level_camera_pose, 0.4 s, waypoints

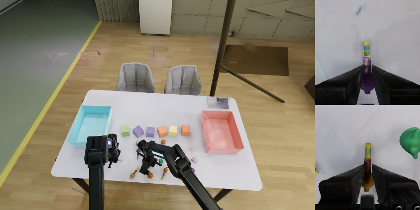R -29 1136 422, 0 100 0, 89 0 -46, 11. L -264 1130 447, 0 100 2, -20 2 -98, 11. Camera 1152, 1 77 64, 100 -2 0
R493784356500600500589500454011 L434782362500600502480502402011

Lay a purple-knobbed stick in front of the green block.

R493771355500600501589500453000 L434772361500600501480501402000
